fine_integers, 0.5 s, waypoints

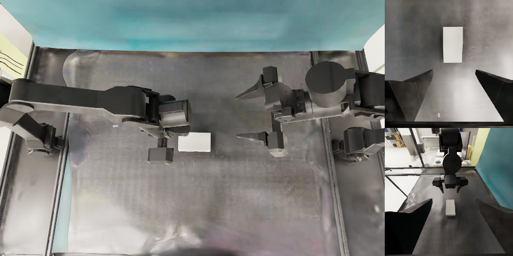R 18 -101 275, 1 87 -49, 100 -1 -1, 86. L 19 77 103, 2 -23 -97, -100 1 -2, 86. Camera -170 -4 791, 29 2 -96, 2 -100 -2
1835,-10125,27453,-15888,-15684,-9183,8600,1910,7712,10331,20948,-21211,2710,8578

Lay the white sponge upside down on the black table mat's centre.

1839,-10125,27453,-15907,-15679,-9199,8600,1666,10407,12792,20423,-20667,3679,8600
